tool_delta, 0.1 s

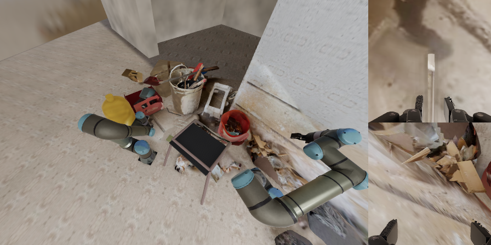R 780 749 412, 16 88 44, -93 -1 37, 88. L -391 1147 760, 3 99 17, 99 -1 -15, 28. Camera 1163, 0 80 60, 100 0 0

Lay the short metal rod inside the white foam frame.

L499499501500500500472
